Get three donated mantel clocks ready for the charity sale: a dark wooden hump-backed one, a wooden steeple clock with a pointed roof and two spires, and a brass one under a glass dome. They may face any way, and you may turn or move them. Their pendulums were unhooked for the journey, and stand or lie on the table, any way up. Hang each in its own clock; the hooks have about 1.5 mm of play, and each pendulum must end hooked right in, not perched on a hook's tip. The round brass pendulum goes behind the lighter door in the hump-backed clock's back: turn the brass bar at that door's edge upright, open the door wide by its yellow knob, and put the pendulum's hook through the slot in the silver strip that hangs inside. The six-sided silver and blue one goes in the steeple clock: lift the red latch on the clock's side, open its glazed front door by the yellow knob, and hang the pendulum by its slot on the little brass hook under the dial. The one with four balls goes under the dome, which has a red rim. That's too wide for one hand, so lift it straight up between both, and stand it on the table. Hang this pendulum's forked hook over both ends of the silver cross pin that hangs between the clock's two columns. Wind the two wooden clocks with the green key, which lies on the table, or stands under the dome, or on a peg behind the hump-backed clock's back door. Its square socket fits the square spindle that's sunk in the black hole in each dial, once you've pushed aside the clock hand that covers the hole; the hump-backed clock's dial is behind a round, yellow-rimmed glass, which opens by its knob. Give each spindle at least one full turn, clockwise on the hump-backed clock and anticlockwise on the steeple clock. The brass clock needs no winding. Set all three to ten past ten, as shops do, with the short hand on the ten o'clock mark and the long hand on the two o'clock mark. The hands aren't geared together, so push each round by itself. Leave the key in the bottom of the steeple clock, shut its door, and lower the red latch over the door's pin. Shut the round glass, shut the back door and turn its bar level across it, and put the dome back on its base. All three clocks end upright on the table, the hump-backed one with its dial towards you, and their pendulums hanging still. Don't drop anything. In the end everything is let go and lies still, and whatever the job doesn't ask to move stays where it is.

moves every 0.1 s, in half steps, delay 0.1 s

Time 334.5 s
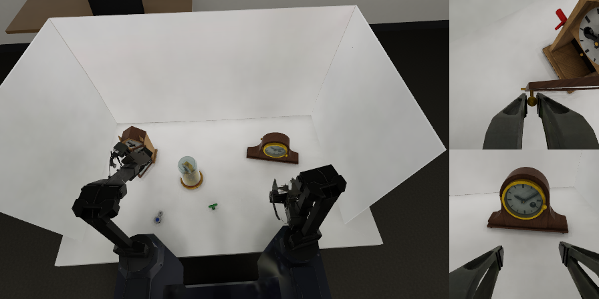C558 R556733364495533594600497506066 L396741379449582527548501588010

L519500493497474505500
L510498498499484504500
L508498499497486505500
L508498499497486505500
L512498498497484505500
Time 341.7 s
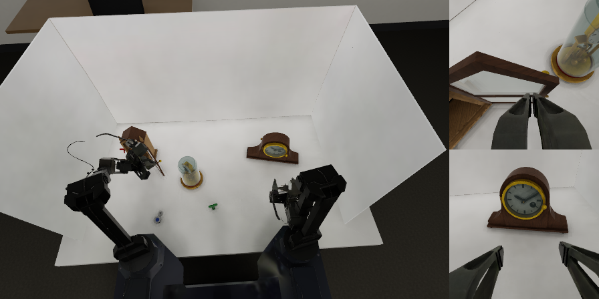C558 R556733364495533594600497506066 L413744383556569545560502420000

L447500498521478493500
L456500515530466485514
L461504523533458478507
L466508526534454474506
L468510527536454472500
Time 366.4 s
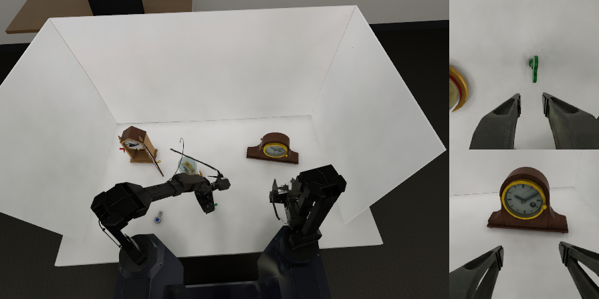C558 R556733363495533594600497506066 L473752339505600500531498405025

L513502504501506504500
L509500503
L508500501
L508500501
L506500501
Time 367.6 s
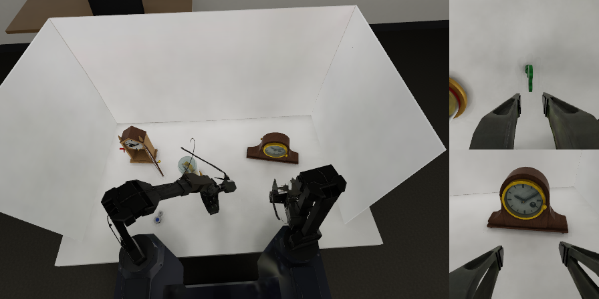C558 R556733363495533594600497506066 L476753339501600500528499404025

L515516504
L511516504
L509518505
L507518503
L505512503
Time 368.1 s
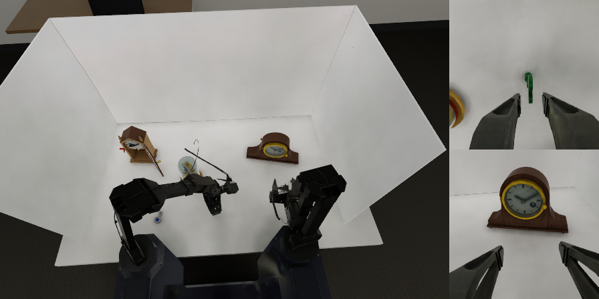C558 R556733363495533594600497506066 L478758340501600499527499404025

L502512502
L500514502
L500516500
L500516500
L498510498
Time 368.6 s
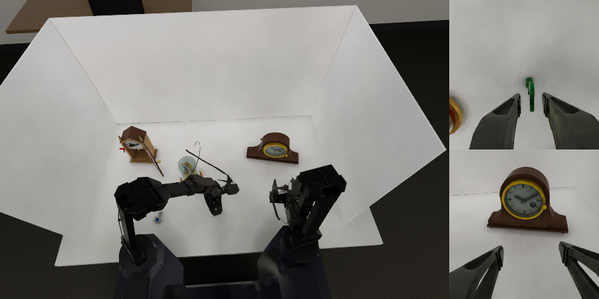C558 R556733363495533594600497506066 L478761340501600500527499404025

L498504498
hold
hold
hold
hold
L496502499
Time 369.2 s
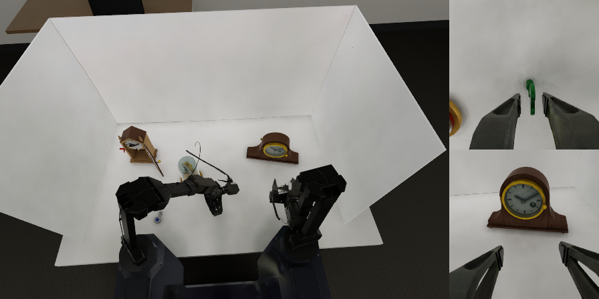C558 R556733363495533594600497506066 L479761340501600500527500404025

L497502496
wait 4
L500500500500500500475
L500500500500500500475
L500500500500500500488
hold
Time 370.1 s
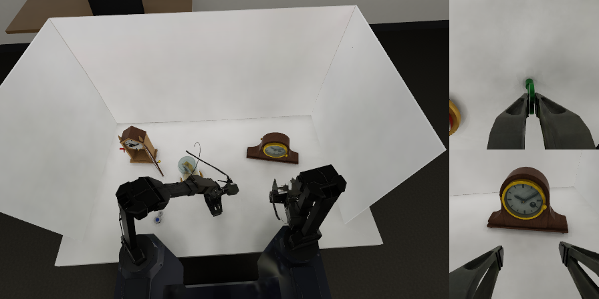C558 R556733363495533594600497506066 L478761340501600500527499404005

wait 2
L500476498
L500452498502502498496
L499432484513516492496
L499424470524530484496
L488424461535544478496
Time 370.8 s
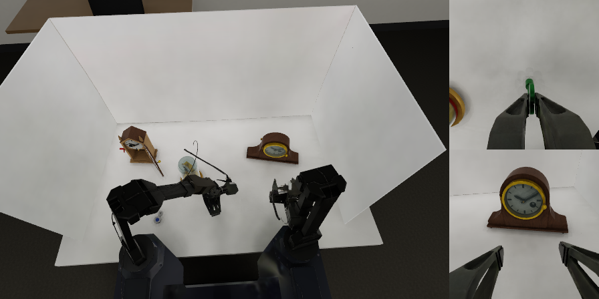C558 R556733363495533594600497506066 L477755338503600503524502403005

L478426463541552475496
L462432480546552474496
L452438492550548474496
L439444512555544477496
L429450526559540478496
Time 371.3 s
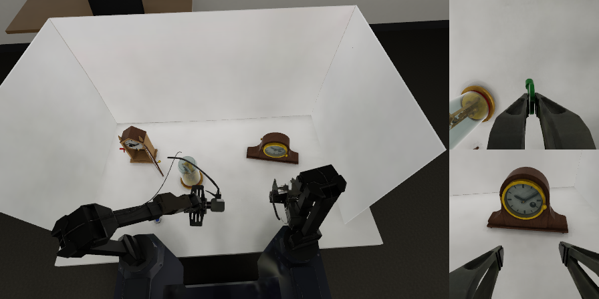C558 R556733363495533594600497506066 L470741334526592529490533406005

L416456544565530485496
L407460552567522491496
L405466554563514502496
L405472552558508509496
L409476549549502514496
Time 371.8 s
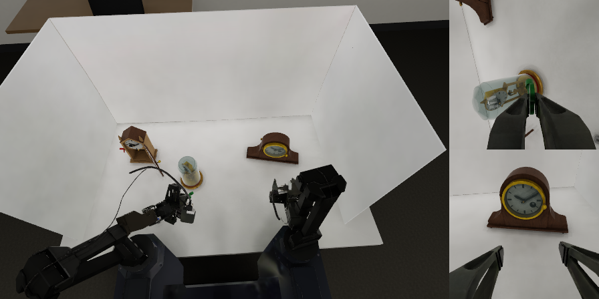C558 R556733363495533594600497506066 L452731344542567561476573436005

L414480544543496517496
L418482542535492519496
L420482541529488516496
L418484542523486515496
L415486540520486513496
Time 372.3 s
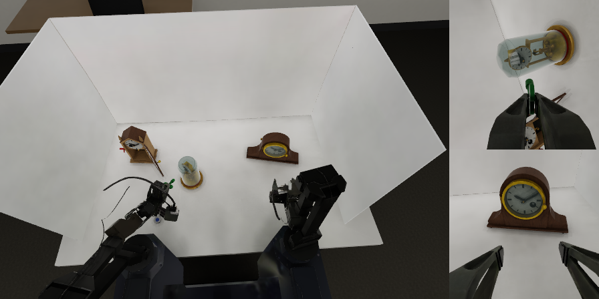C558 R556733363495533594600497506066 L433725354532550581466586461005

L412488543516486512496
L408486547515484508496
L396480559518484501496
L390476569521484495496
L382480572524482486496
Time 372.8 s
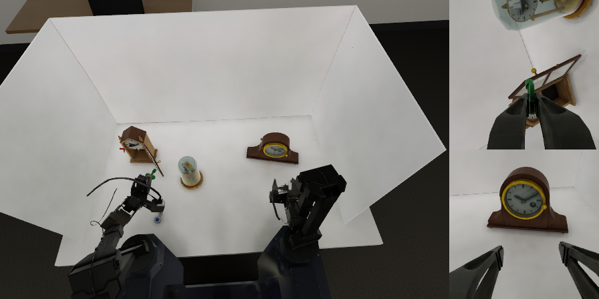C558 R556733363495533594600497506066 L413722363521540589464588469005

L384486573525484482496
L391496575527484479496
L392506572527484477496
L408524572526484475496
L416536570526484475496
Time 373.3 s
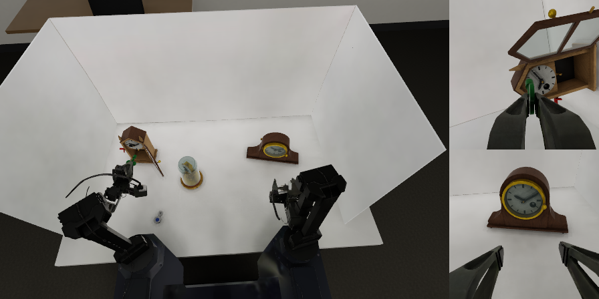C558 R556733363495533594600497506066 L391722378515520597479596483005

L436552565523484478496
L451560561521486480496
L470564551516488485496
L485564545514490488496
L490540528509494492496
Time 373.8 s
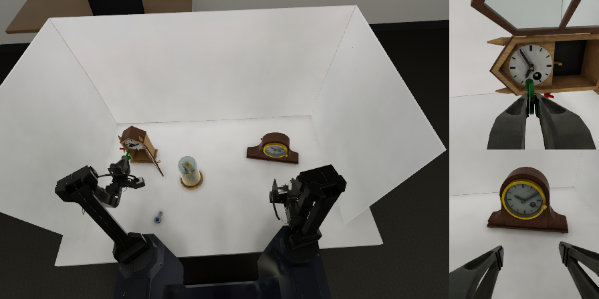C558 R556733363495533594600497506066 L381735391507505600495600496005

L494516513506496497496
L494500503
L494498501
L494498501
L494498501
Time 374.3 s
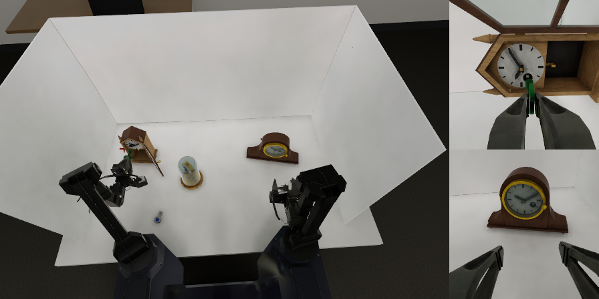C558 R556733363495533594600497506066 L380738394505502600497600499005

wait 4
L501500506
L500500512502502500496
L503502516
L504504513
L506504511
L504504510
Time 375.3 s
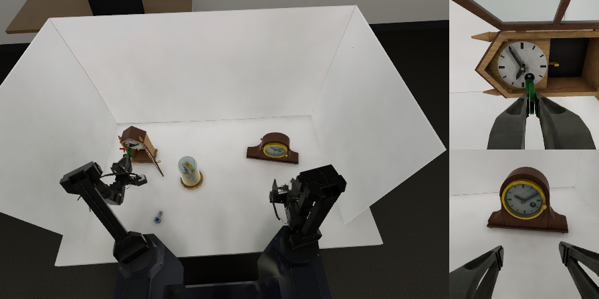C558 R556733363495533594600497506066 L379738396505500600496600500005

L503502508
L503502506
L503502506
L503502506
L503500506
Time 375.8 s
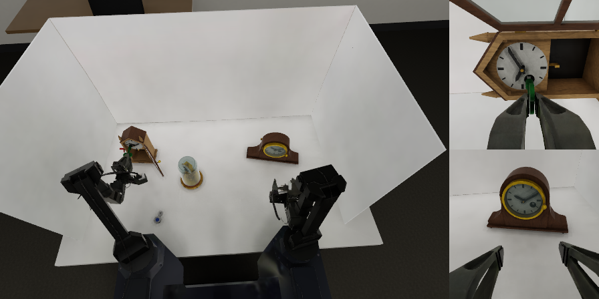C558 R556733363495533594600497506066 L379738397505500600496600500005

L503502506
L503502504
L502502502
L504502501
L504502501
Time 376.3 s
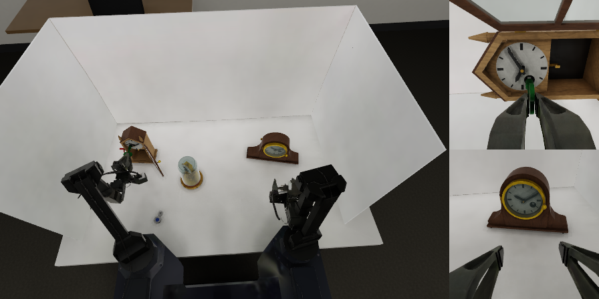C558 R556733363495533594600497506066 L379738398505500600496600500005

hold
hold
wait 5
L500500502
L501498506502502500496
L501498506
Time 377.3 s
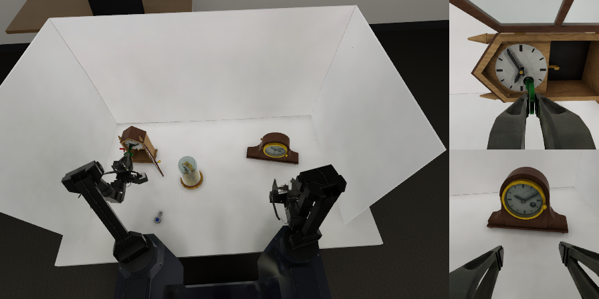C558 R556733363495533594600497506066 L380738398506500600497600500005

L501500506
L501502504
L503502504
L501502506
L501502506
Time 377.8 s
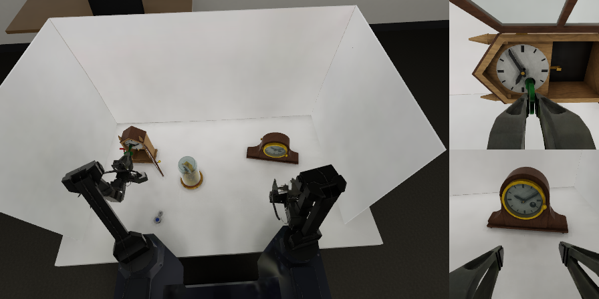C558 R556733363495533594600497506066 L380738399506500600497600500005

L501500506
hold
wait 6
L500500502
L501502504
hold
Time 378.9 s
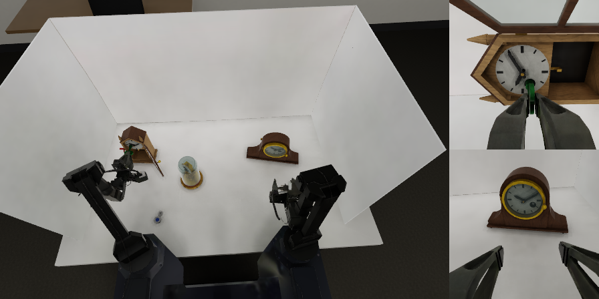C558 R556733363495533594600497506066 L380738400507500600497600500005

hold
L500500502499500506496
L502502502500500512496
L502502502499500504496
L500500502499500494496
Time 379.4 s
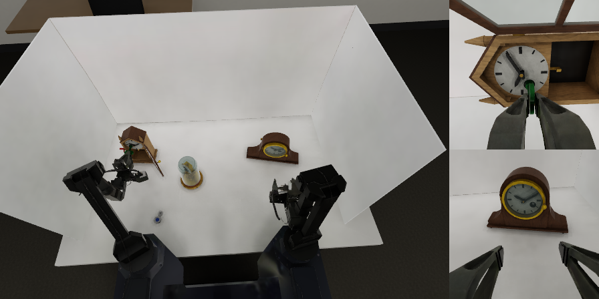C558 R556733363495533594600497506066 L380738400507500600494600500005

L498502502498500488496
L498500502500500486496
L500498502499500496496
L502498500499500508496
L500500500500500514496
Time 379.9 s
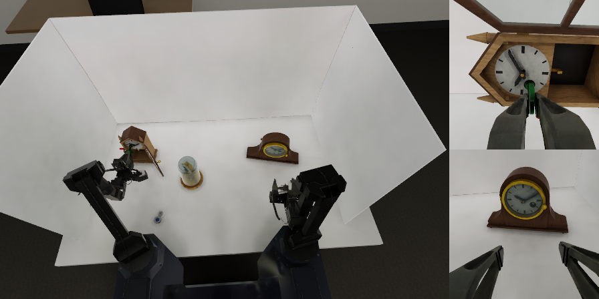C558 R556733363495533594600497506066 L380738401506500600500600500005

L502502502501500518496
L500498502500500500496
L500498502499500482496
L500498502498500490496
L500500502499500506496
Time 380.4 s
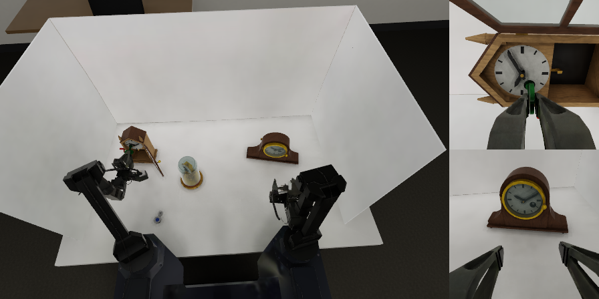C558 R556733363495533594600497506066 L380738401506500600500600500005

L502500502499500508496
hold
hold
hold
L501500504
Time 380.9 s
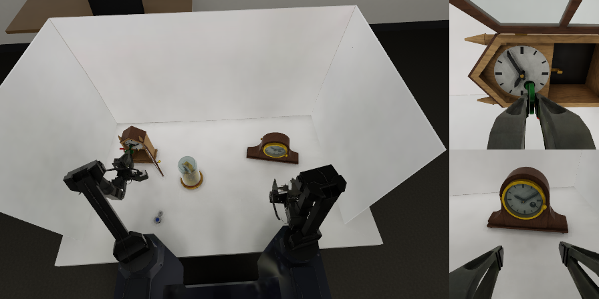C558 R556733363495533594600497506066 L380738401506500600498600500005

L501498506
L501498504499500482496
L500498502498500462496
L500498502498500450496
L500498500498500448496
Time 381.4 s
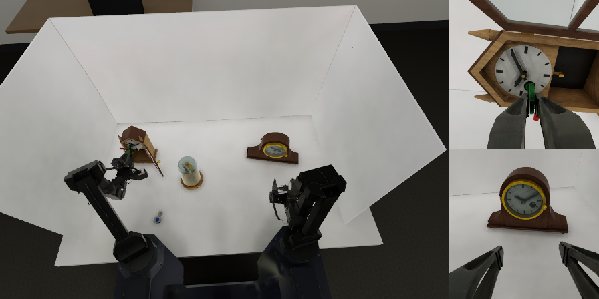C558 R556733363495533594600497506066 L380739402506500600513599500005

L500498500498500425496
L502498500497500405496
L500498500495500395496
L500498500497500393496
L500496500497500393496
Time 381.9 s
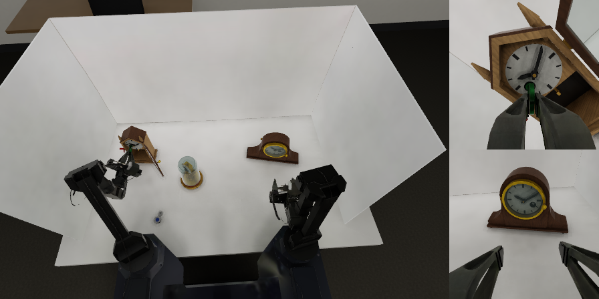C558 R556733363495533594600497506066 L382740402505498600573569498005

L498496498495500395496
L498496498495498395496
L496496499495498395496
L496494499495498395496
L496496499495498395496
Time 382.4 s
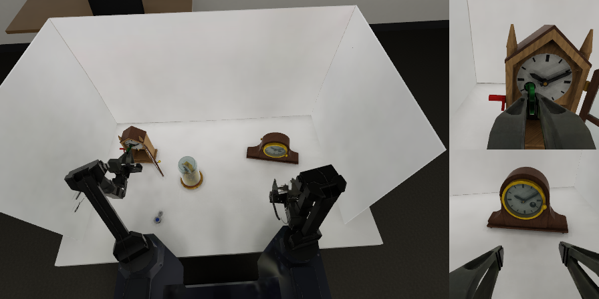C558 R556733363495533594600497506066 L384740402502498600599488498005

L494496499495498395496
L493498497495498395496
L493498497495498397496
L493498497495498397496
L493500497495498397496
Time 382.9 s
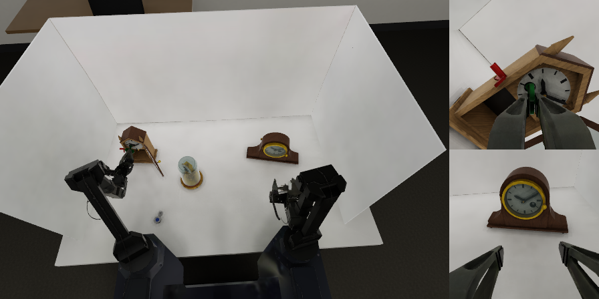C558 R556733363495533594600497506066 L386738402501500600554416500005

L495500497494500398496
L495502497494500398496
L496502499494500398496
L493502497494498398496
L493502497494500398496
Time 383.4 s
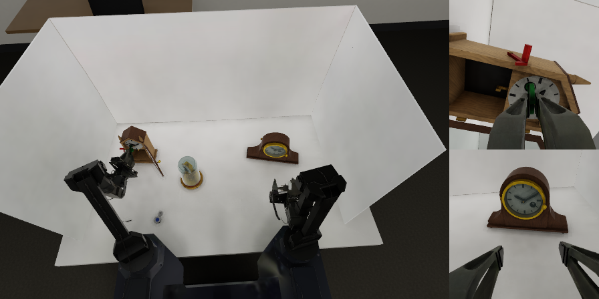C558 R556733363495533594600497506066 L386736403501503600470405503005

L496502499496500438496
L496502499498500476496
L495502497
L495502497
L495504497
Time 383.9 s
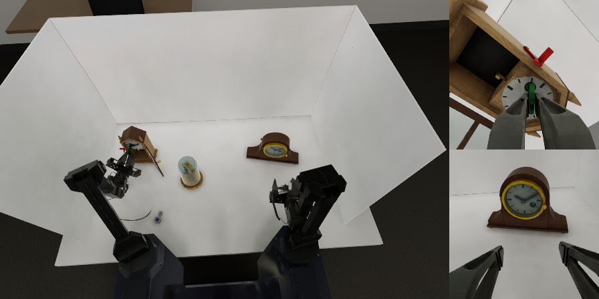C558 R556733363495533594600497506066 L385735403502504600438422504005

L495504497
L496502499
L496502499
L496502499
L496502499
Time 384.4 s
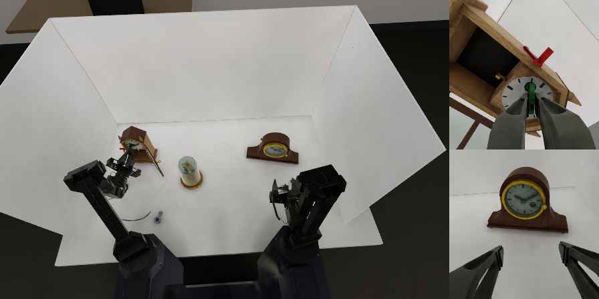C558 R556733363495533594600497506066 L385735402503504600438422505005

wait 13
L500500500500498500526
L500500500500498500526
L502496500500500500519
L506496501
L506494499
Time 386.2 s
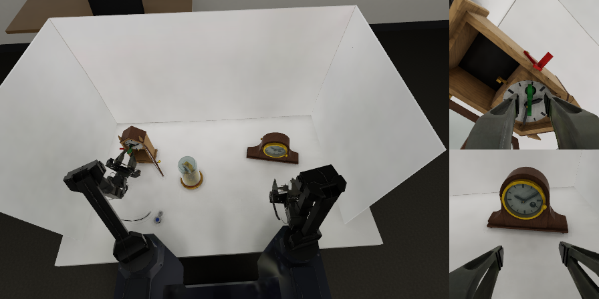C558 R556733363495533594600497506066 L384736402501505600438422505030

L504492499
L504492501
L503492504503502546527
L503492508505502590527
L503492508506502614515
L503490506507500620500
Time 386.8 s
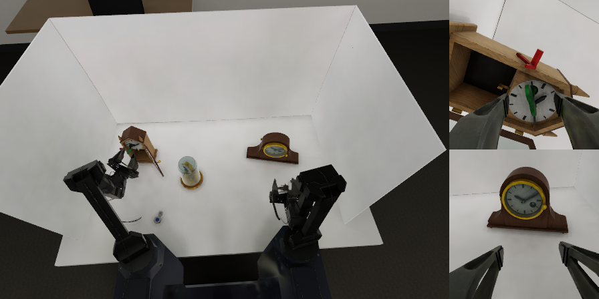C558 R556733363495533594600497506066 L385737402501505600469405505055

L505490505508502622500
L507492505505502621500
L507492505505502621500
L509494503505502621500
L509492505507502620500
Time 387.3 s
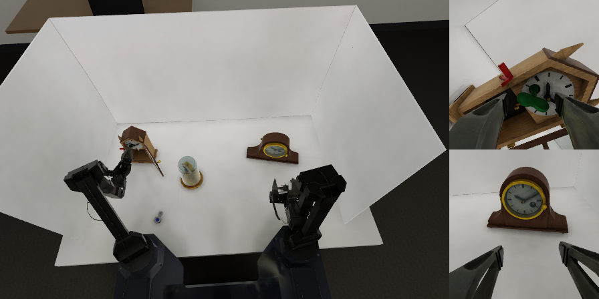C558 R556733363495533594600497506066 L385740402499502600562422502056

L509492505507502620500
L509496505505502621500
L509500503503502619500
L508500501505502619486
L511500502505502619486
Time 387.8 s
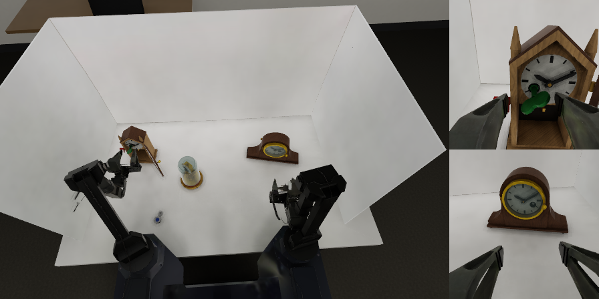C558 R556733363495533594600497506066 L382740403501498600600509499053

L509502503505502619477
L506506501503502617484
L507506503502502573464
L507506503500502526471
L505506503498502502485
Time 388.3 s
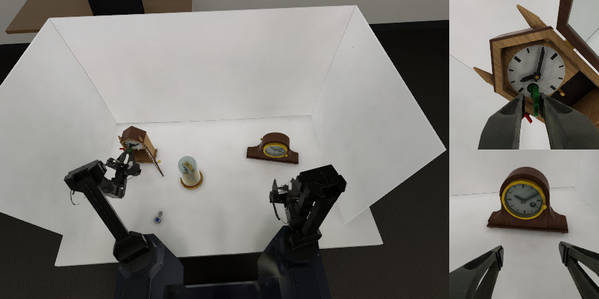C558 R556733363495533594600497506066 L381739403505498600562578499010

L503506504
L503504504
L505506503
L502504502498500460496
L502504502495500422496
L502504502496500399496
L502504502495500395496
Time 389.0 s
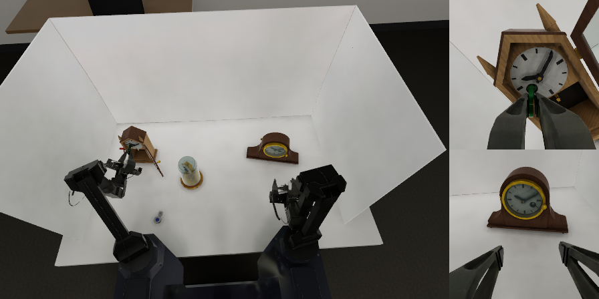C558 R556733363495533594600497506066 L382740403504498600583556498005

L502504502495500393496
L502502502495500393496
L502502502495500395496
L502500502495500395496
L504500501495500397496
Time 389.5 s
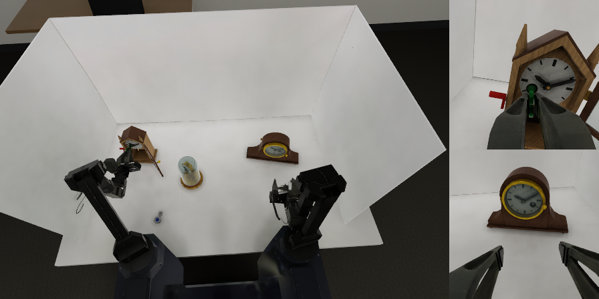C558 R556733363495533594600497506066 L384740403501499600596474499005

L502498502495500397496
L502498502495500397496
L502498502495500397496
L502498500496500399496
L502498500497500397496
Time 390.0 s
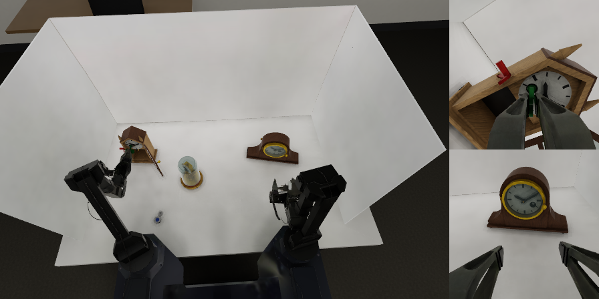C558 R556733363495533594600497506066 L385738403500501600543410501005

L500498500497500397496
L500498502495500397496
L500498500496500399496
L500498502496500399496
L500496500498500438496
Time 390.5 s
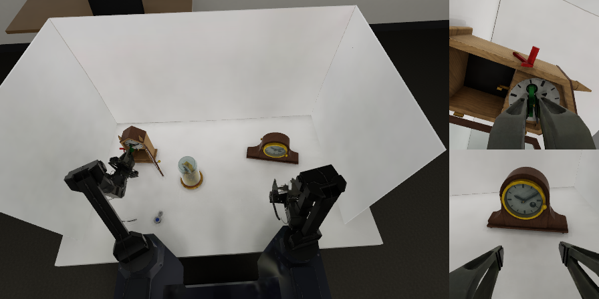C558 R556733363495533594600497506066 L385736403501504600460408504005

L498496502500500478496
L498496500501500504496
L498496500501500516496
L498496500502500514496
L498496500501500508496
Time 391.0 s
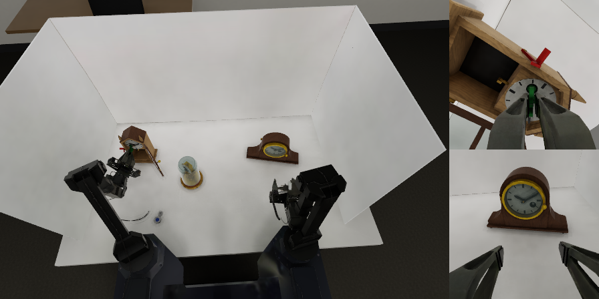C558 R556733363495533594600497506066 L385736403502505600447415505005

L498496500
L498496500
L498496500
L498496500
hold
L498496500
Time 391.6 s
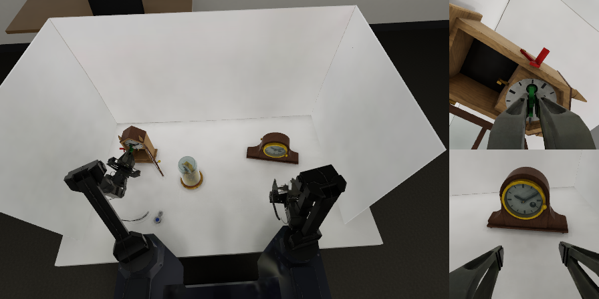C558 R556733363495533594600497506066 L385736403502505600449414505005

L498496502
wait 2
L500496500
L500494500
L502494498502500498496
L501494496501500492496
L501492496502500502496
L501490494502500512496
